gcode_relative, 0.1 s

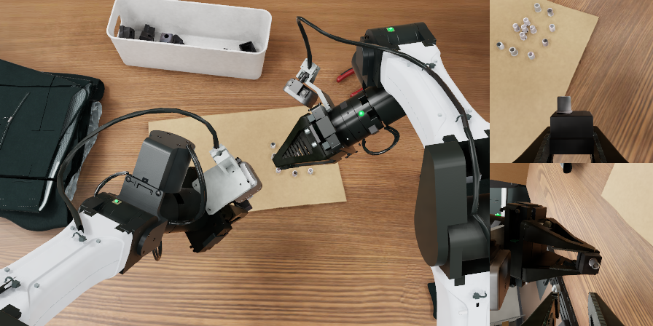R 355 -43 163, -33 83 -45, 35 -34 -87, 22. L 308 26 103, 32 -61 -73, -87 -49 3, 26. Camera 6 -7 910, 42 2 -91, 1 -100 -2

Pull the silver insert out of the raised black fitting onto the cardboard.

T1 G91 G1 X-0.4 Y6.0 Z-2.1 A0.1 B-0.1 C0.3 S23.3
T2 G91 G1 X4.5 Y4.6 Z0.8 A-0.9 B-1.0 C-0.4 S0.0
